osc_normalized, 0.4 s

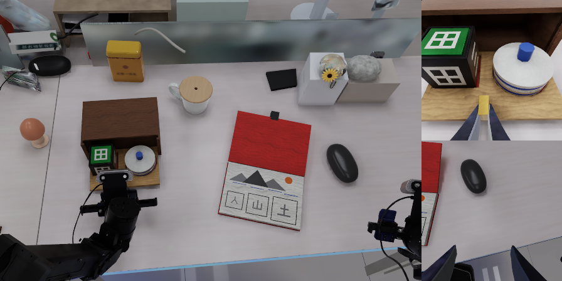R 233 -430 169, 63 -14 -77, -21 -98 0, 59. L 388 155 26, 89 5 -46, 5 -100 -1, 10. Camera 30 15 865, 49 -9 -86, -7 -100 7

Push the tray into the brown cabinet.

[0.000, 0.000, 0.000, 0.000, 0.000, 0.000, -0.36, 0.076, 0.000, -0.010, 0.006, 0.000, 0.005, 1.00]
